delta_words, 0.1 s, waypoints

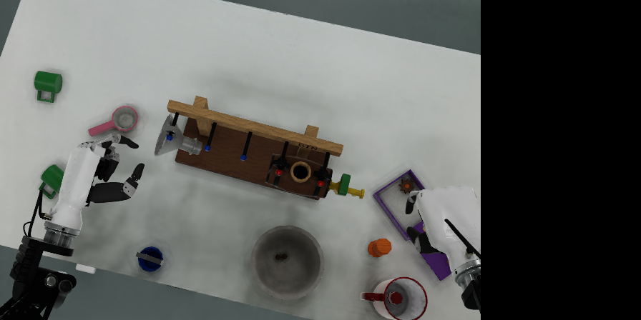R 262 867 118, -55 83 6, -6 -11 99, 20, tips -57 135 161, -66 177 181, -59 123 127, -78 125 114, -99 131 105. L -169 889 226, 92 17 34, -29 -29 91, 26, tips 5 120 196, 6 179 201, 20 129 150, 41 136 144, 62 141 138. Camera 1002, 0 97 24, 100 0 0

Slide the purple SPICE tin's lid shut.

R right 69 down 44 near 35 tipnear 1 ccw 8 tipright 16 open 7t500500500i500499500 L away 1 tipaway 0 open 6t500501500i500499500
